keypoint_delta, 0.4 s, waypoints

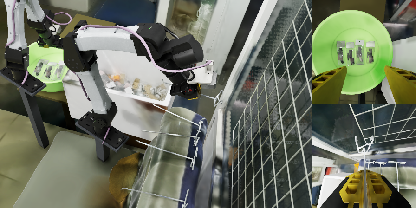R 202 634 591, 68 73 3, -20 22 -95, 3. L -424 1046 1234, 12 91 41, 99 -8 -12, 80. Camera 1300, 9 76 64, 99 -12 0

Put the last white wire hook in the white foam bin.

R494510537485515491484513501 L478454493497503502488495506
